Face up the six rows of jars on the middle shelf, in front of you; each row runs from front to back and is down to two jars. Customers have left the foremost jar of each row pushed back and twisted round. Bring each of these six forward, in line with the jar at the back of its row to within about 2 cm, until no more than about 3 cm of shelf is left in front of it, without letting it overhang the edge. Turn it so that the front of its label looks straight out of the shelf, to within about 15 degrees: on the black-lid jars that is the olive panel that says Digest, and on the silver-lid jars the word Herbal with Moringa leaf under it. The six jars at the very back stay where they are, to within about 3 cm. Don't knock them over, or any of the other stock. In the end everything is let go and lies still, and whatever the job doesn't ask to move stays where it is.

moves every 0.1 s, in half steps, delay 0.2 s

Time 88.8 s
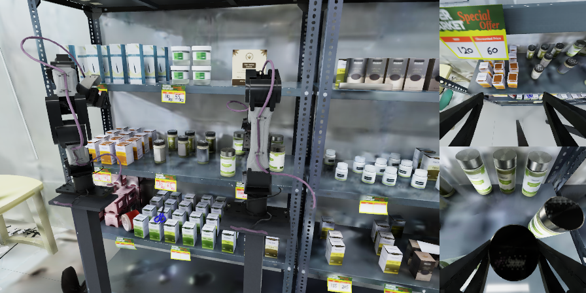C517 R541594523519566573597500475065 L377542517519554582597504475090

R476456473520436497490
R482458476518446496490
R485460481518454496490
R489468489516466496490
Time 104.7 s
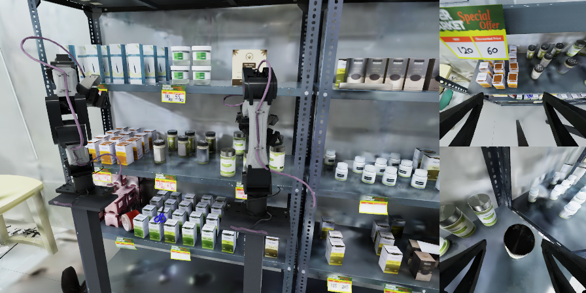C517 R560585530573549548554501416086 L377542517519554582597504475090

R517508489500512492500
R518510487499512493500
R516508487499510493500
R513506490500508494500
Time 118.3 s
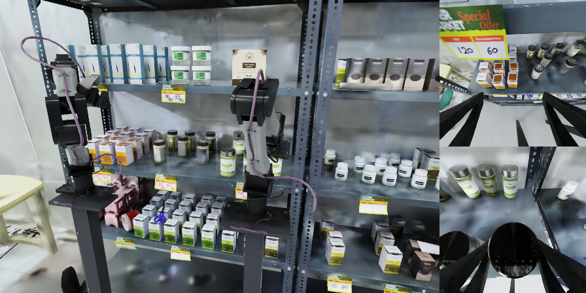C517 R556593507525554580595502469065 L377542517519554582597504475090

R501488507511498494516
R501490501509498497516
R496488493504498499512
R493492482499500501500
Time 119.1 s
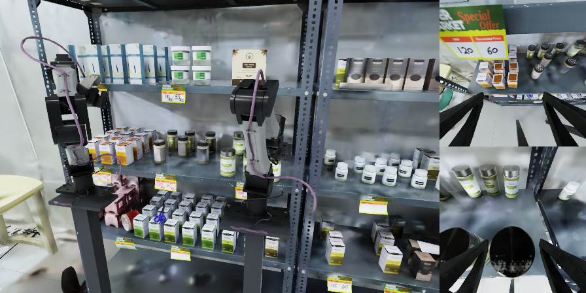C517 R556592506525552582596502470080 L377542517519554582597504475090

R497502491
R497506491
R499500496
R500496497
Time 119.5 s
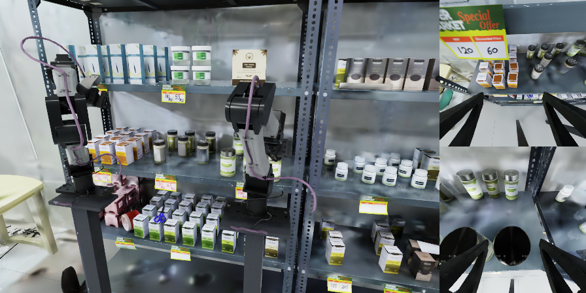C517 R555589504525552582595501470080 L377542517519554582597504475090

R500494500
R500494500
R500492500
R501494501
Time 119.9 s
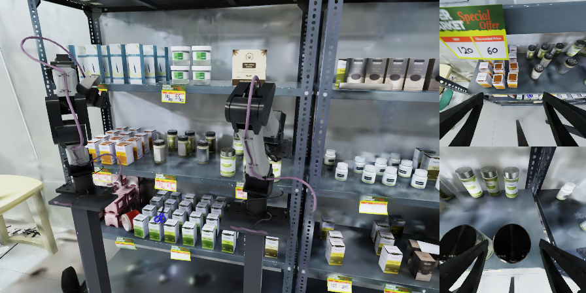C517 R555590503524553581596502470080 L377542517519554582597504475090

hold
hold
hold
R489496497499500501500 L494504506500492500488
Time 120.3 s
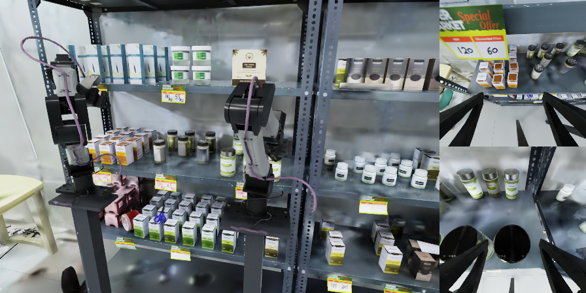C517 R555589503524552582596502471080 L377542517519554582597504475090

R479494493494500503500 L489510511499486501488
R456478487496494501500 L490522518499480501493
R441466483496488501500 L490530524499474501500
R437466467497484503500 L500536528501472501500
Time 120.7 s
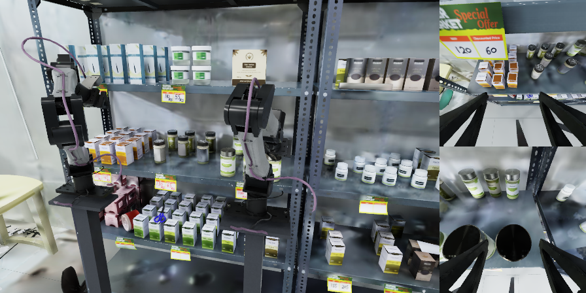C517 R553587503523552582596501472080 L377543518518555582597504476078

R441474454496484504500 L503538531503470500500
R450492443493484504500 L510538533504470499500
R451502439491480506500 L510538533506466497500
R455510437490480504500 L518536536509466494500
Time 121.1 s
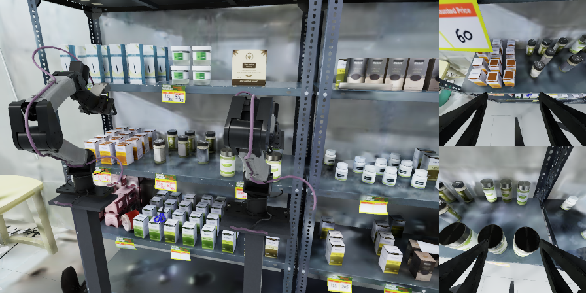C517 R545578499517548586598501481080 L383551520516558580597504477078

R460514436490480504500 L524536536510466493500
R464518437490484504500 L531532537511464492500
R465518439490484504500 L538532538510464490500
R469520454490486504500 L525520534511466492500
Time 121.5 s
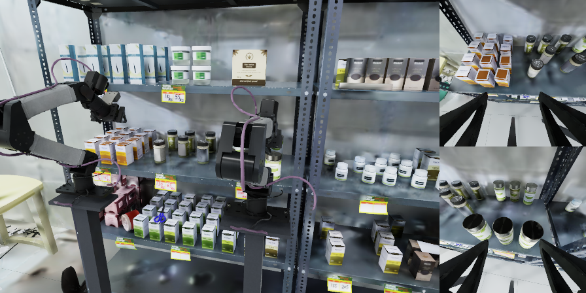C517 R539574491509546588599501489080 L391560523514559580598502481078

R475516466493490504500 L527514533513466490500
R480510474497492503500 L537512531514466489500
R486502477 L548516529513470490500
R490504484 L556522526510472493500
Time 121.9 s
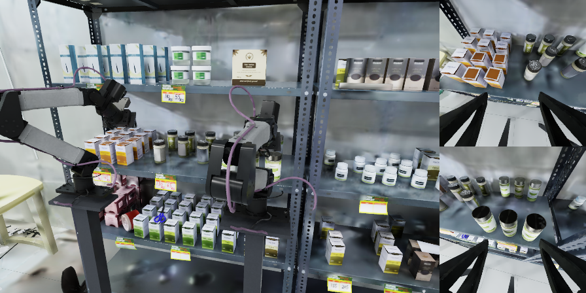C517 R535575484505547588600501494080 L400566526510558581599499489078

R492506491 L555520524511472494500
R493506496 L559516523514472494500
R494504497 L537496520516476493500
R496502499 L541488522518478493500
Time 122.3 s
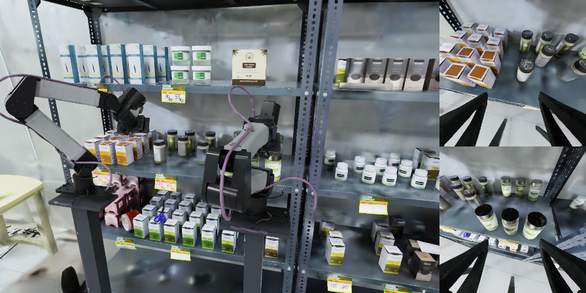C517 R534575482504547588600502495080 L412574528504560580600501494078

L551484523520478495500
L563496522518478499500
L571502520517480500500
L566496522521480499500
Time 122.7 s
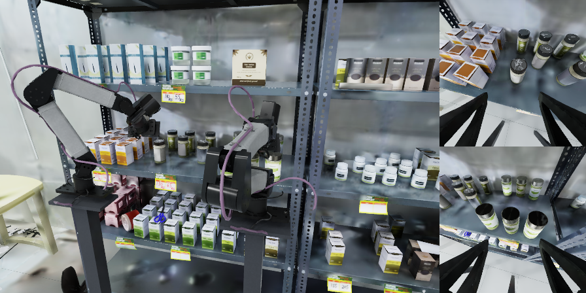C517 R534576482503547588600502495080 L422577530499557582600501500078

L569490525523480500500
L571492523523482503500
L571492523523482506500
L563494522521484507500
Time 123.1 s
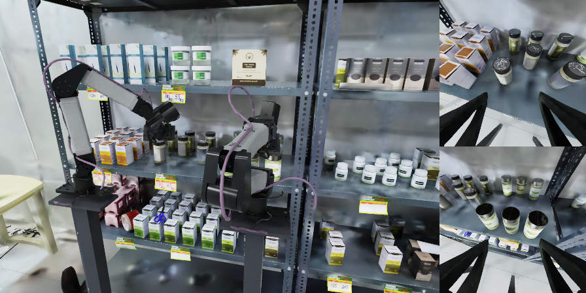C517 R534576482503547588600502495080 L436580532495554584600502504078

L561494525521484510500
L558496527523484512500
L559496529521484513500
L558498530521484513500
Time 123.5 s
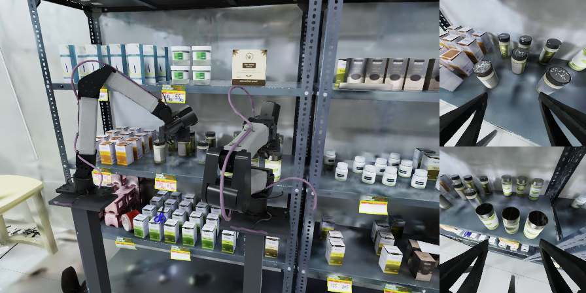C517 R534576482503547588600502495080 L450581535491548587600502509078

L558498533521484513500
L551498532520486514500
L548500534520486517500
L539500531520488517500
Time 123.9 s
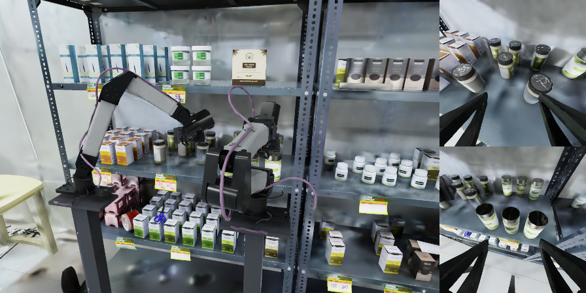C517 R534576482503547588600502495080 L464582540487542590599501514078

L534500529518488516500
L515500521514490517500
L511500520513490516500
L504500518511490514500
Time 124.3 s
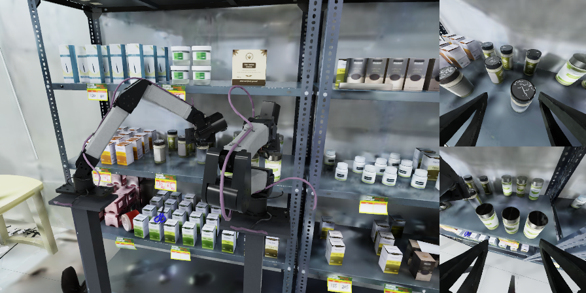C517 R534576482503547588600502495080 L474583545483537591598501518078

L504502516511492514500
L500506514511492514500
L497506511508492514500
L494504511508492514500
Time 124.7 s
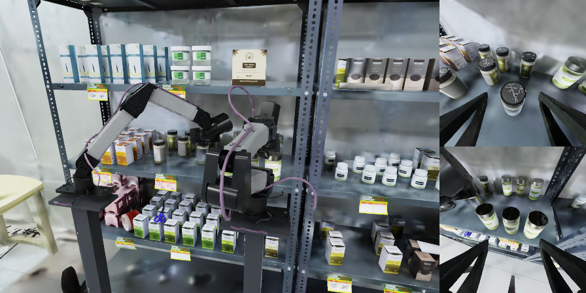C517 R534576482503547588600502495080 L479583547482535592598501519078

L489506511508494511500
L484510513510494510500
L486516514508494509500
L483516514507494510500
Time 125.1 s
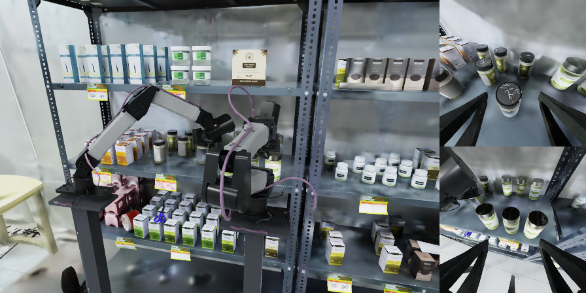C517 R534576482503547588600502495080 L481584548481534592598500520078

L480514511507494513500
L480514508506494514500
L480516505506494517500
L479514504506494517500
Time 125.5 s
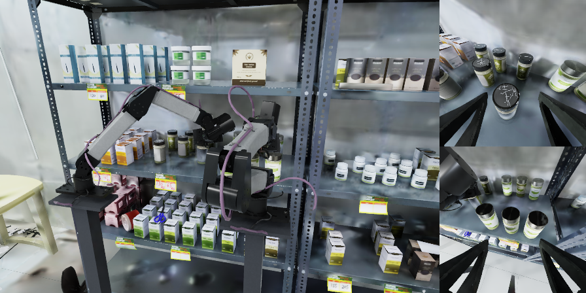C517 R534576482503547588600502495080 L481584549482533593598496520078

L479514504506494517500
L482512504504494516500
L484510504503496511500
L490504501501498507500
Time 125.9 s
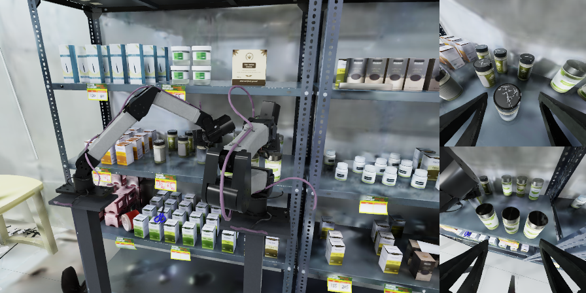C517 R534576482503547588600502495080 L480585550480531593598499521078

L494498500
L499496499
hold
L501494499
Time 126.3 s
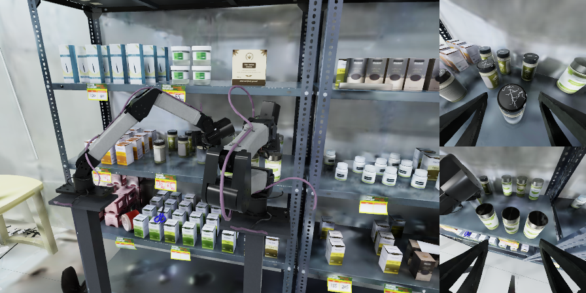C517 R534575482503547588600502495080 L478586550477529593597503523078

L501494499
L501494499
L503494500
L503494500
L503494500
L503494500
L503508509
L503518514500502494500
L501526518501502493500
L501526518501500493500
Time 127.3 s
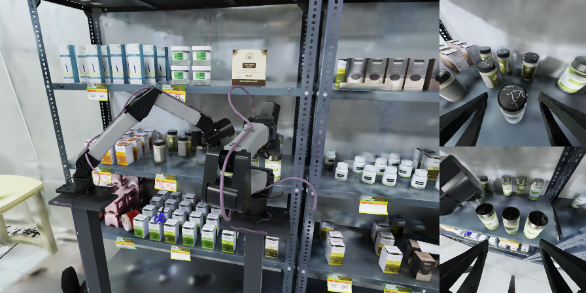C517 R534575482503547588600502495080 L478587550477529593597504522078

L504518518500500492500
L506516514499502493500
L503524511
L500530508496502499500
